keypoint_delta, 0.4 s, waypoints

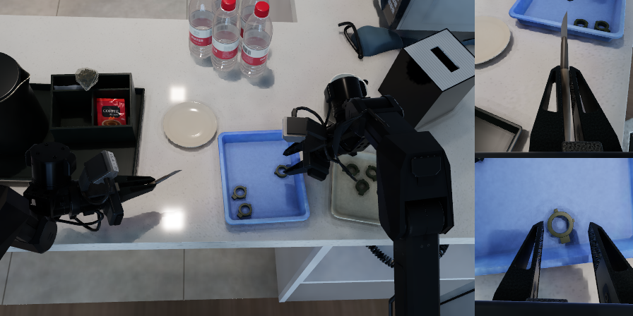R 172 841 446, -58 81 4, 5 -1 100, 38. L -102 796 365, 88 31 36, 38 0 -93, 8. Camera 885, 7 88 47, 100 -8 0

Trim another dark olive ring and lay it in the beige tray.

R496529498500500501500501492 L500500500497500508503500493
